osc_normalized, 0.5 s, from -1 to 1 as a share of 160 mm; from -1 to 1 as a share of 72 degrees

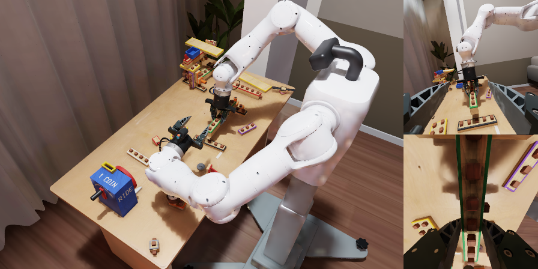R 437 -82 75, -2 19 -98, -100 -6 1, 31. L 423 102 220, 4 -100 7, -98 -6 -17, 77. Camera -79 816 1036, 39 -58 -71, -83 -56 0

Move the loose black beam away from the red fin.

[0.242, -0.099, 0.129, 0.007, 0.002, -0.324, 1.00, 0.000, 0.000, 0.000, 0.000, 0.000, 0.000, -0.90]
